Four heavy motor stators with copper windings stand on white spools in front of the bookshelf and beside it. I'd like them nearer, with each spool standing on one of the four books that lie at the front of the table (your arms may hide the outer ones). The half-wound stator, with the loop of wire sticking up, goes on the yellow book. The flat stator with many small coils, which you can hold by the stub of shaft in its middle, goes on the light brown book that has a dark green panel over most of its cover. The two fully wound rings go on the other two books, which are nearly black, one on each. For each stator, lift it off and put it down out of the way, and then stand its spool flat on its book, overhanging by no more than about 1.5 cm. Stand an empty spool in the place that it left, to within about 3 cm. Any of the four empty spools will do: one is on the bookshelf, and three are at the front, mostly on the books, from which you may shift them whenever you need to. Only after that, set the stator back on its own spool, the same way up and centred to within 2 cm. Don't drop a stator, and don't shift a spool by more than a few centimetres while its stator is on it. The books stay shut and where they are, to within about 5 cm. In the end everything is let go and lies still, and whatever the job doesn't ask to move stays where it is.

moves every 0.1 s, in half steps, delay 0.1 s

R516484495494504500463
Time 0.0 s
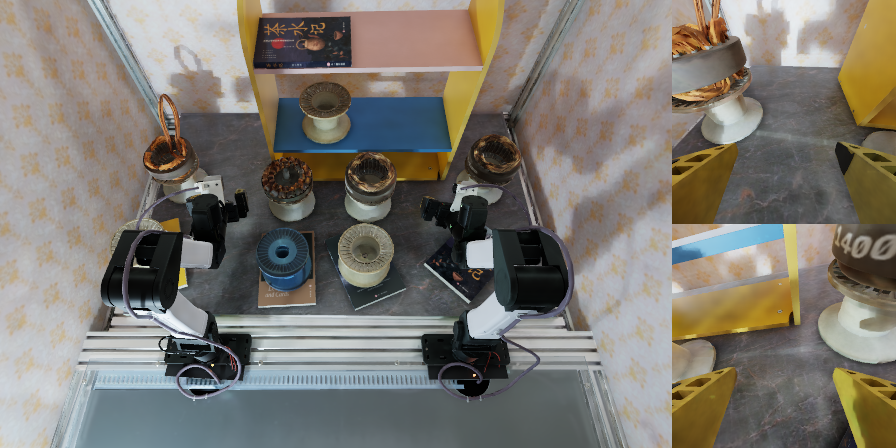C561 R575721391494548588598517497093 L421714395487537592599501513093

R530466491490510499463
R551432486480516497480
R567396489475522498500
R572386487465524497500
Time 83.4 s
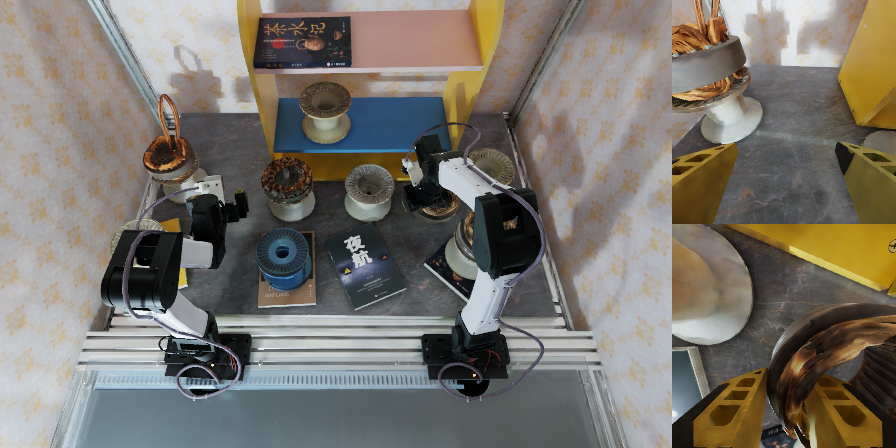C561 R555723388492598520595501532031 L421714395487537592599501513093

R508528482492502499490
R508526482490500499490
R506522483492500499490
R502516488494500500490
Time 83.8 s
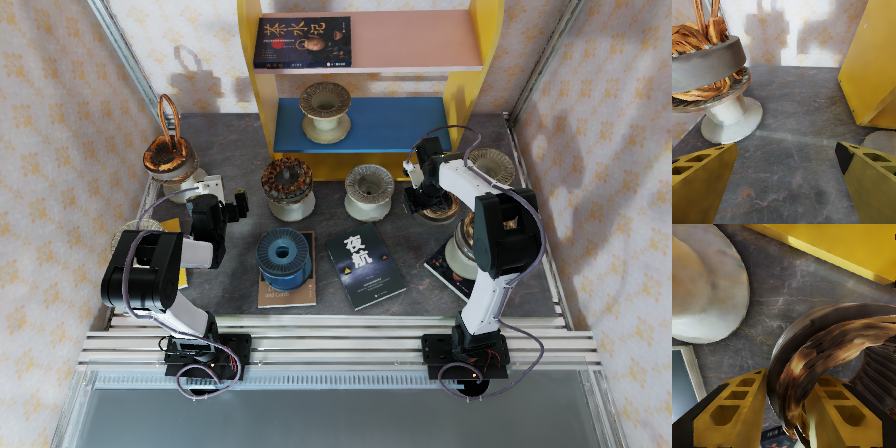C561 R556725387492598519595501532031 L421714395487537592599501513093

R499514489494500500490
R499510491
R497508495
R497506495
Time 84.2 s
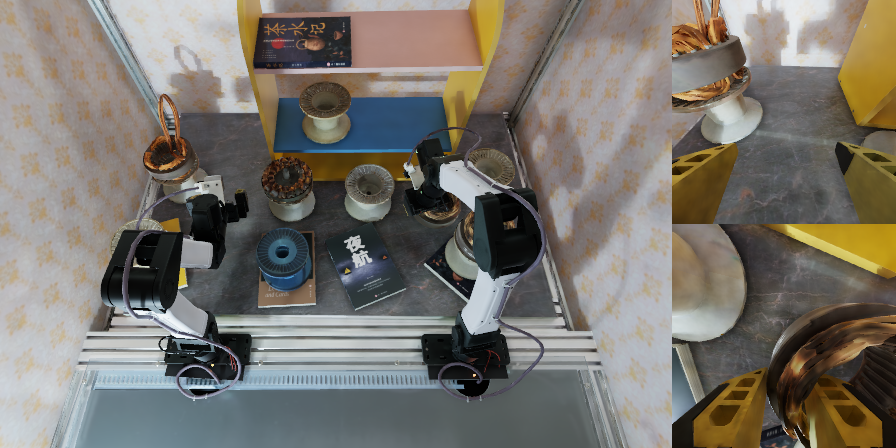C561 R556726386493598518595501532031 L421714395487537592599501513093

R497506495
R499506496
R499506496
R499506496
R499506496
R499506496
R499504496
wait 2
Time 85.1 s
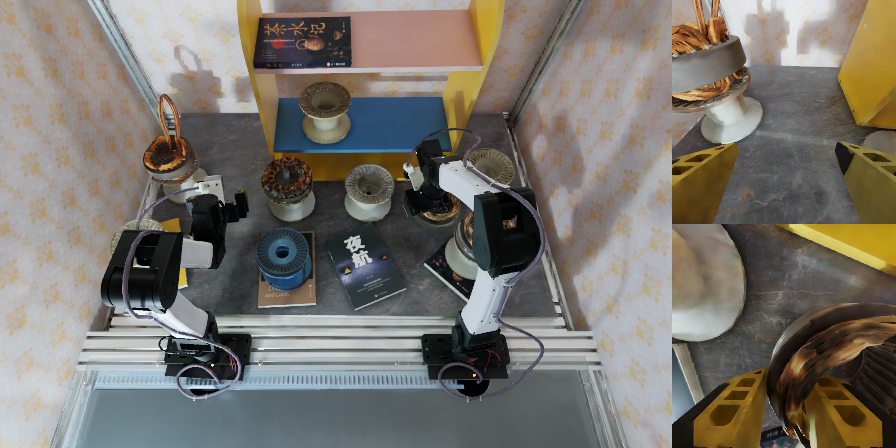C561 R556726386492598517595502532031 L421714395487537592599501513093

hold
R501514498
R501528498
R501528498
R500522500
R498522499500500500527
R498520499500500500527
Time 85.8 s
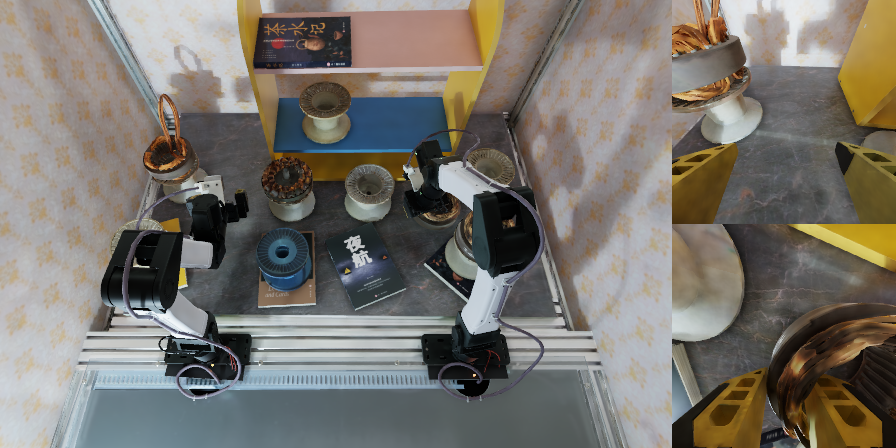C561 R556727386493598517595501532032 L421714395487537592599501513093

R499522497500500500524
R495528477489500502500
R495534465482498502500
R496534461480498502500
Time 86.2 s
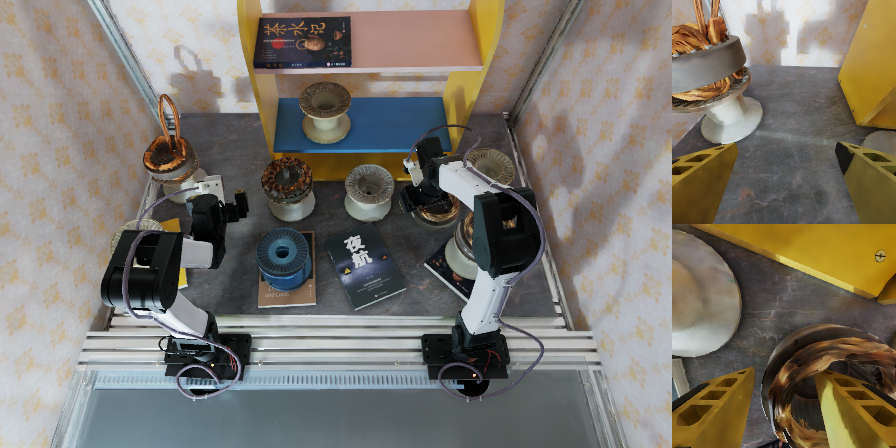C561 R556725391494596526595497531056 L421714395487537592599501513093

R498534461480500502500
R501508460482500502500
R500478464485500501500
R499440466489500502500
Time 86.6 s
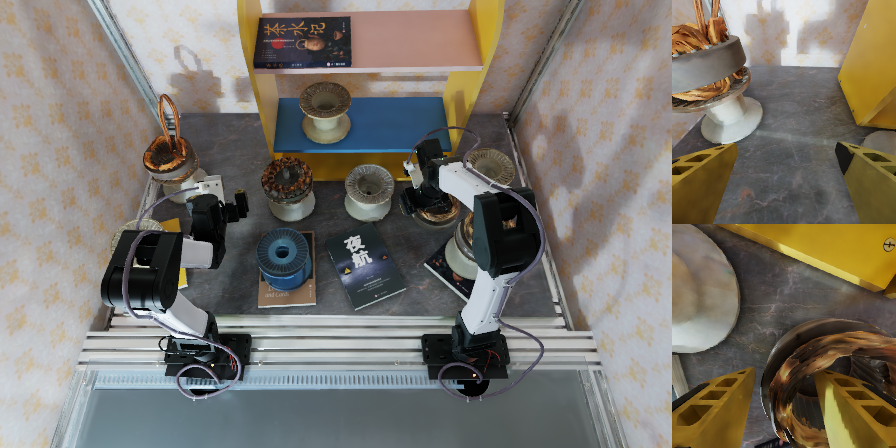C561 R557727388495598522595498531056 L421714395487537592599501513093

R500402468492500504500
R501372479508500507500
R501362479518500510500
R485384482514500509500
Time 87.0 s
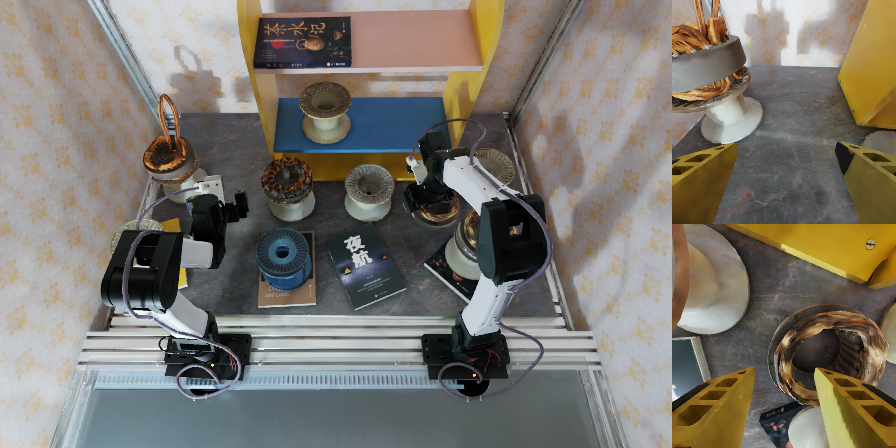C561 R557713385494597523595498531056 L421714395487537592599501513093

R470406494508500509500
R447428514506502506500
R430442520508506507500
R430458520506508506500
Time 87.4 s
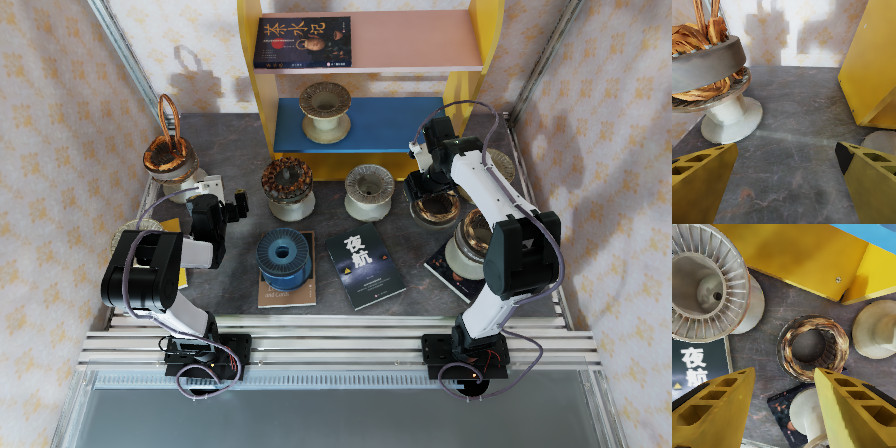C561 R551700387491595531594498533056 L421714395487537592599501513093

R435486531511514506500
R445508536511518506500
R450516540515518505500
R462512544518516504500
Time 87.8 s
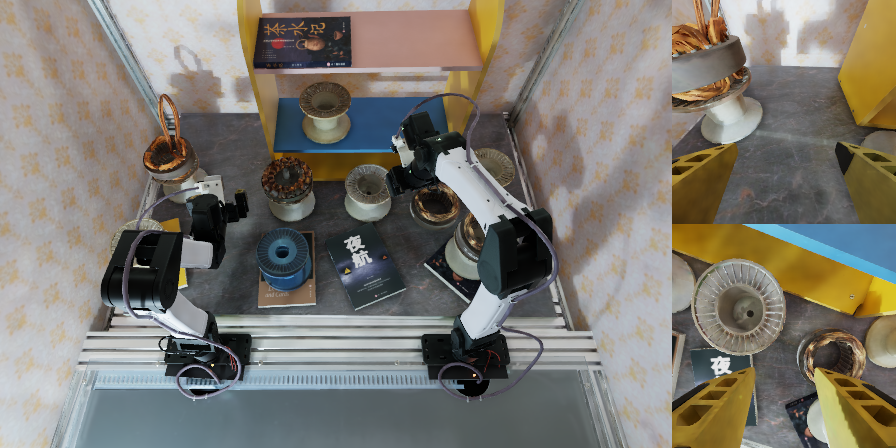C561 R541699389489593534595500531056 L421714395487537592599501513093

R473516543518514504500
R480524540514512503500
R483530537511512504500
R482528534511510504500
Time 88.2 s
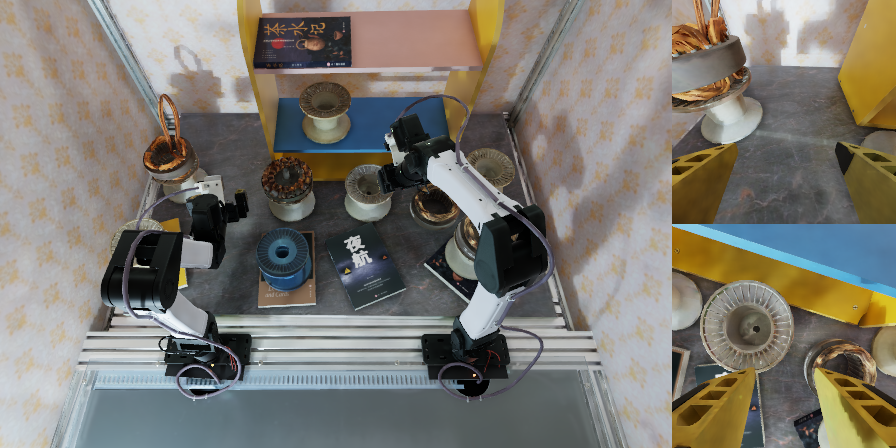C561 R538701392489591540596500527056 L421714395487537592599501513093

R483522530511508504500
R483518530512508502500
R483518530512508502500
R484522528510508501500
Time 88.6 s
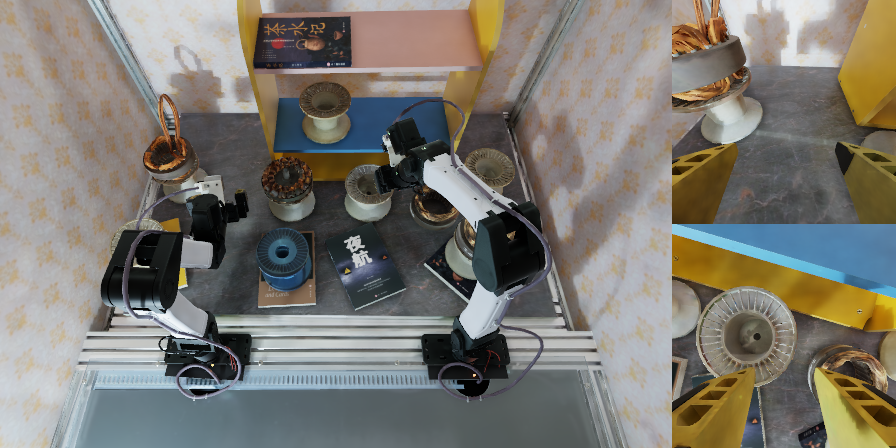C561 R536703394488589543597501526056 L421714395487537592599501513093

R487520525508508503500
R490516522508506503500
R494510519506506502500
R494510517506506500500
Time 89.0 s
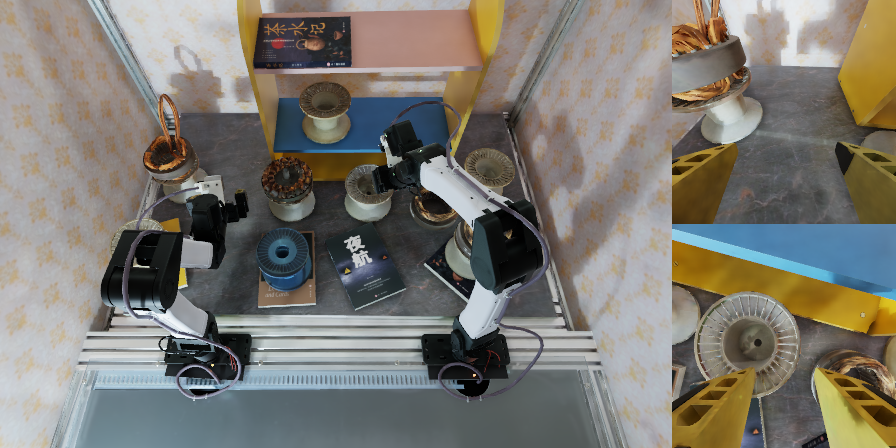C561 R535705396488589545597501525056 L421714395487537592599501513093

R495508515504506499500
R495508515504506499500
R496508511
R499504508
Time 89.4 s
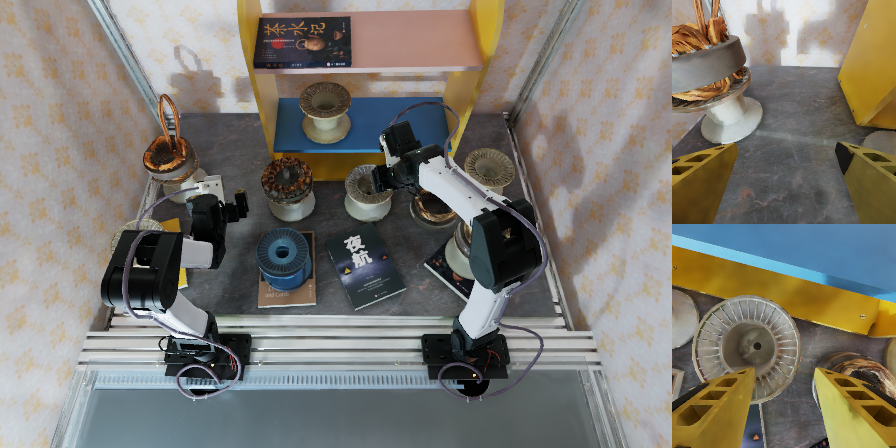C561 R535705397489588546597500524056 L421714395487537592599501513093

R501500504
hold
hold
hold
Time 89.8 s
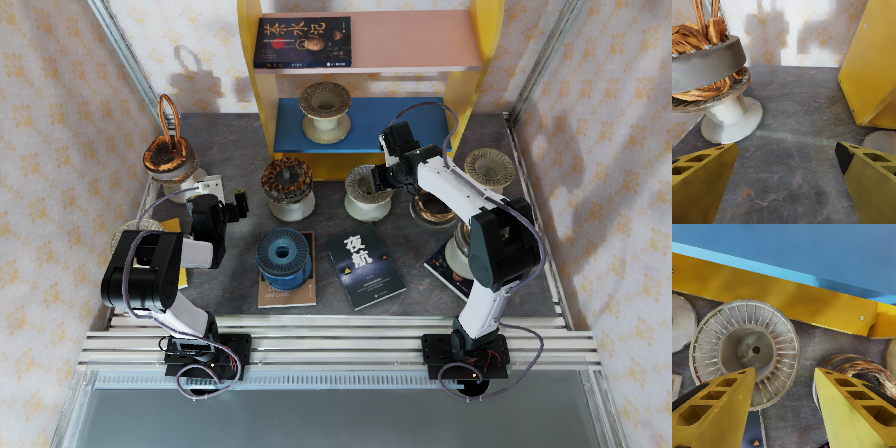C561 R535706398489588547597500522056 L421714395487537592599501513093

hold
R499514510
R498524525
R495540532
R494542536
R493534540
R493528540507500504500
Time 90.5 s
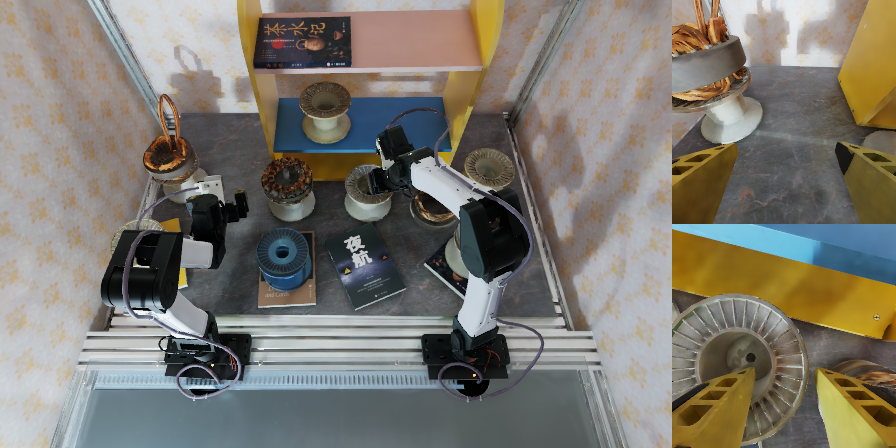C561 R534715401490589544597499522056 L421714395487537592599501513093

R495514532505498504500
R497502522505498504500
R502494513
R502492511
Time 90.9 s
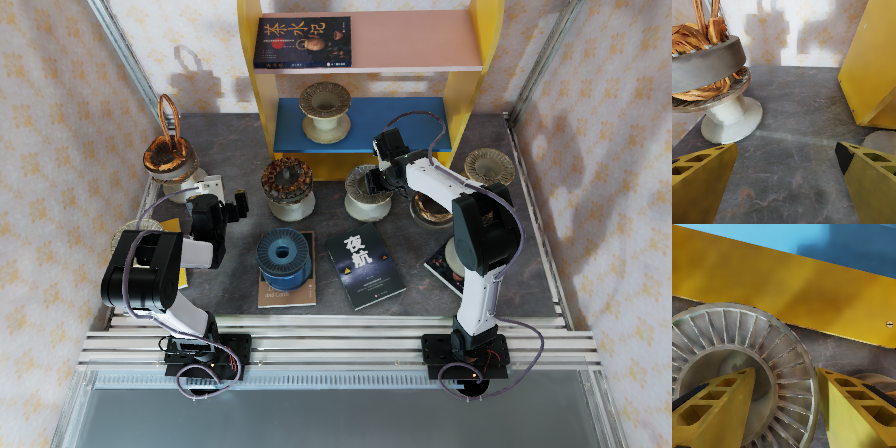C561 R533717404490588546598500522056 L421714395487537592599501513093

R503492510501498503460
R503492510501498503460
R504496508500498500461
R504496508500498500460
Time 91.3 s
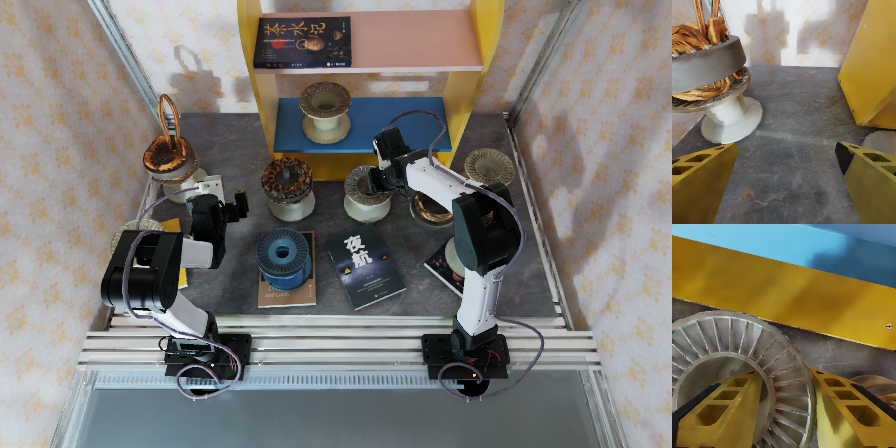C561 R532717404489588546598500522041 L421714395487537592599501513093

R504496506500498500460
R504474501
R503454497
R500438487
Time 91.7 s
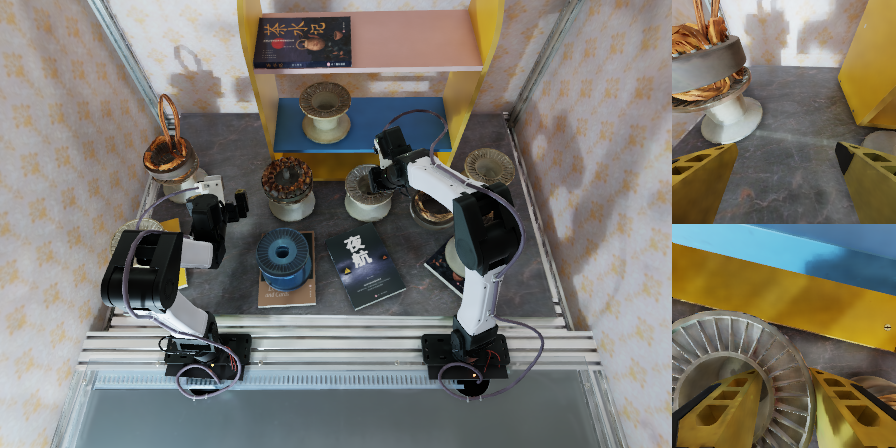C561 R533716405489588546597501523040 L421714395487537592599501513093

R501430479502500501461
R501438479502500501462
R499442485506500502462
R494440492509500503490
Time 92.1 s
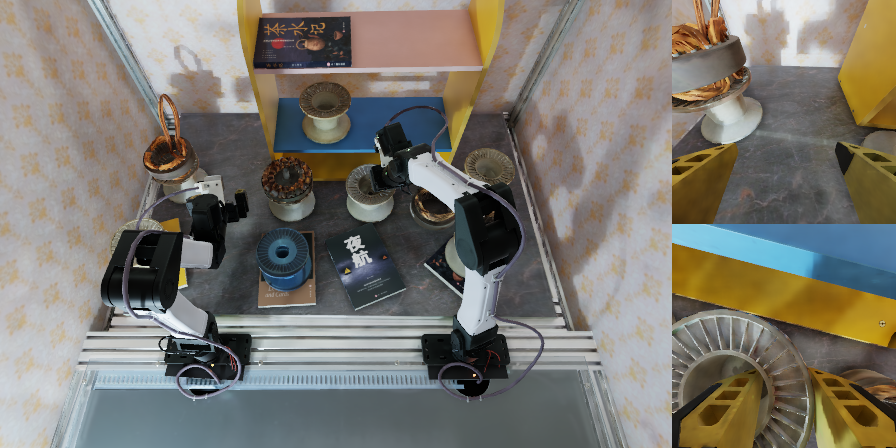C561 R534715403490590542597500523040 L421714395487537592599501513093

R494438494511500504490
R493438496511500504490
R493438496511500504490
R496444499509500503490
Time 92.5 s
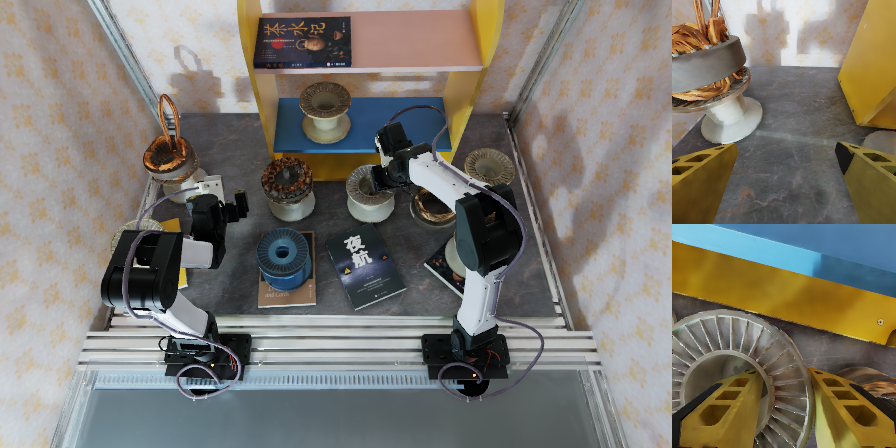C561 R534712402490590543597500523038 L421714395487537592599501513093

R497460501508502503463
R497484501504502501464
R499504497500502500464
R499510497
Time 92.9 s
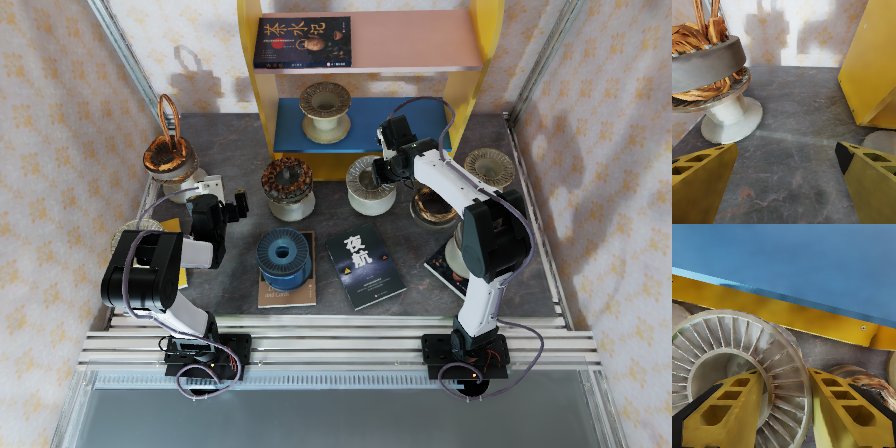C561 R534706403489587547597500523038 L421714395487537592599501513093

R499508497
R499508497
R499510497
R499508497
R501508498
